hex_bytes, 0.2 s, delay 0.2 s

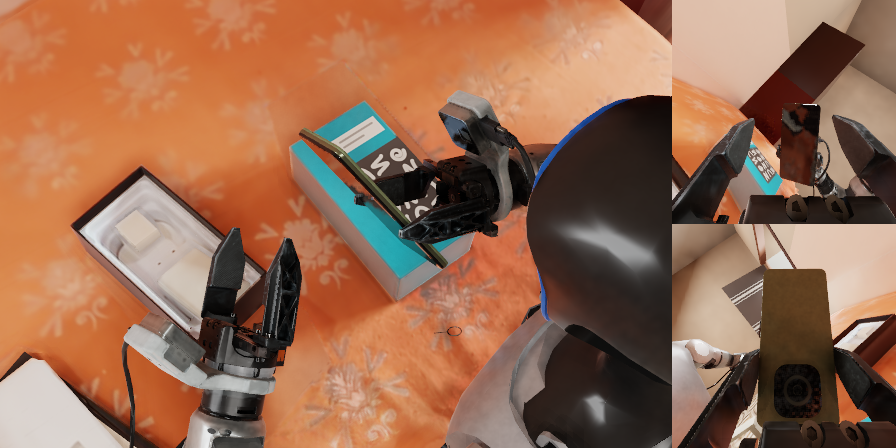R 44 621 323, -89 -26 -37, -45 59 67, 73. L -60 587 276, 17 -43 89, 58 -68 -44, 81. Camera 786, 0 89 45, 100 0 0

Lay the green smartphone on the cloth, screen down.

7847B88187F16EE7689BB8607F5798818834814000
